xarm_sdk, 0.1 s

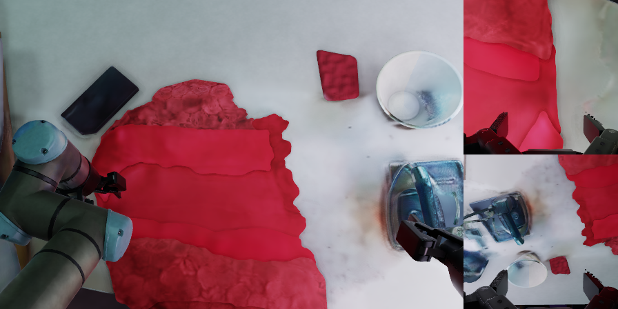R 371 -299 423, 47 -2 -88, 3 100 -1, 88. L 356 305 47, -13 -5 -99, -35 93 0, 88. Camera 270 -24 994, 25 5 -97, 19 -98 0
right.set_servo_cartesian([371.0, -299.1, 422.5, -179.5, 27.9, 178.7])
right.set_gripper_position(850)
left.set_servo_cartesian([356.2, 304.9, 47.2, -179.9, -7.9, -159.2])
left.set_gripper_position(850)

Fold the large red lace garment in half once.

left.set_servo_cartesian([356.2, 305.1, 46.9, -179.9, -8.0, -159.2])
left.set_gripper_position(811)
